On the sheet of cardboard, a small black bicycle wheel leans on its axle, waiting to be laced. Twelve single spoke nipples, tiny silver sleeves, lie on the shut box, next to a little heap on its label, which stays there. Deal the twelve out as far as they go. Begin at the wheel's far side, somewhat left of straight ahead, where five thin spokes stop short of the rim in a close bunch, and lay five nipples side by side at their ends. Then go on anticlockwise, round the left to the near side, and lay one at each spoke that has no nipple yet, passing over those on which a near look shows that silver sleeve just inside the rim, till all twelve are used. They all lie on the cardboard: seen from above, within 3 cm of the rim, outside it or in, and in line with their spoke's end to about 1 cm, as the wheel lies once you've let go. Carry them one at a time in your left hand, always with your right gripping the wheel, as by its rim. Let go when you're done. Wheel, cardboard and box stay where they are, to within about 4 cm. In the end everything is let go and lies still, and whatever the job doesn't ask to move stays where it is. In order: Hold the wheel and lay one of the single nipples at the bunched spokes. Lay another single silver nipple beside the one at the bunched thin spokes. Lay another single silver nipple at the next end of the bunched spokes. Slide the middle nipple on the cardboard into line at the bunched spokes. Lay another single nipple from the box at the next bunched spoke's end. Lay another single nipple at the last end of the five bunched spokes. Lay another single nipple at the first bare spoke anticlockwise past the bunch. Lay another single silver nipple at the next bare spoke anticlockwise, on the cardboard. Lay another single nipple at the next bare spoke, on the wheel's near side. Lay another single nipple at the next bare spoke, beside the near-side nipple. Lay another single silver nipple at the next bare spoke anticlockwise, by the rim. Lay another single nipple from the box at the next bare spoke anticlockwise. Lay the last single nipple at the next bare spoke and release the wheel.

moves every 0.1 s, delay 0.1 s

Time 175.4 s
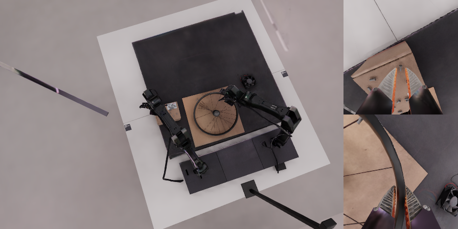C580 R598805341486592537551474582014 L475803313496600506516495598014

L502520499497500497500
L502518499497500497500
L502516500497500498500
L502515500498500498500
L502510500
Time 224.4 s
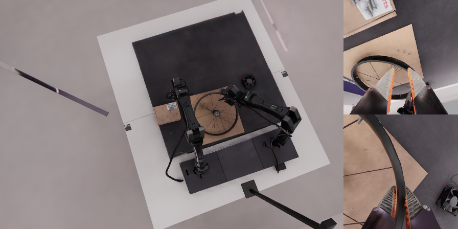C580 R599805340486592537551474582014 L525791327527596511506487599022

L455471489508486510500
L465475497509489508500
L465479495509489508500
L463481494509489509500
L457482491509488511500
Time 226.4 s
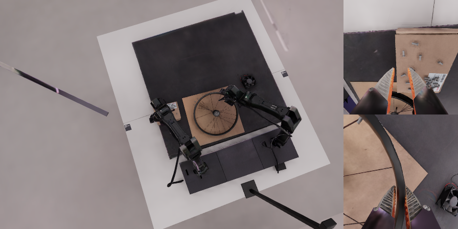C580 R599805340486592537551474582014 L489797294499600499474500596022

L484486514513495507500
L485486514513496506500
L485486513512495506500
L484485514513496506500
L484484516513496507500
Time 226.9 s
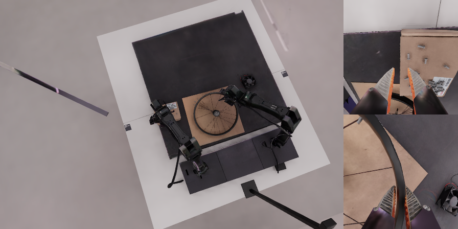C580 R599805340486592537551474582014 L490798292500600498473502596022

L484483517514496507500
L484482518514496507500
L484482518514496507500
L483482519514496507500
L485483518513497507500
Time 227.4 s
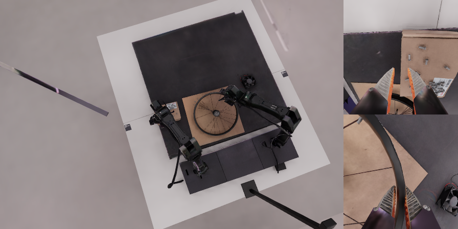C580 R599805340486592537551474582014 L489798292499600499471501596022

L489489516510498505500
L493494514508499503500
L496499511505500501500
L498500507503500500500
L499500504
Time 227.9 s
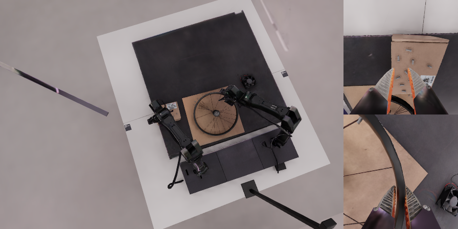C580 R599805340486592537551474582014 L486794296493599508469490595022

hold
hold
hold
L497510499498499498500
L496519498496498497500
L496521498495497496500
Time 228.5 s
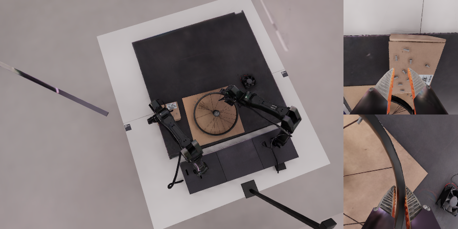C580 R599805340486592537551474582014 L485794296493599510469489594022

L498527498494497496500
L500527498494497495500
L501526497494497496500
L501525497494498496500
L501521497495498496500
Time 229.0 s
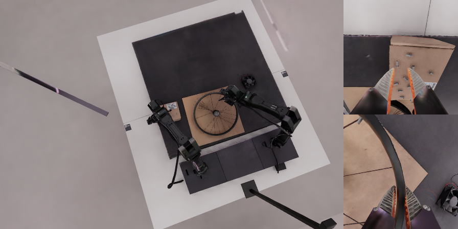C580 R599805340486592537551474582014 L484799296496600506465493594022

L501521496495499496500
L501520496495499496500
L501519496495500497500
L502519497495500497495
L502519497495500497495
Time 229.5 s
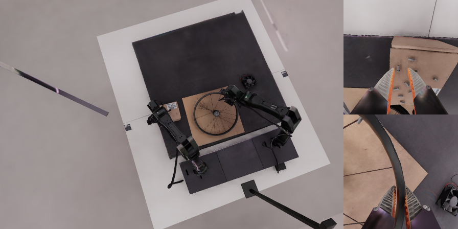C580 R599805340486592537551474582014 L484802296498600504464496593021

L503519497495500497493
L503518497495500497495
L503516497496500497500
L502515497496500497500
L503514497496500497500
